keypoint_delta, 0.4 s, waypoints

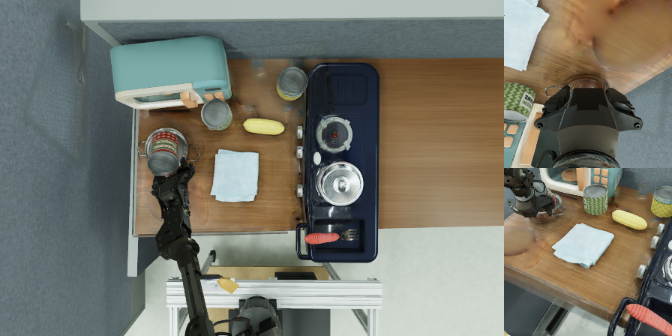R -185 702 -18, -23 86 46, -88 2 -48, 51. Camera 748, -2 100 -2, 100 2 0

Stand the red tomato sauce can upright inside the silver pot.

R500498502497500499505501504
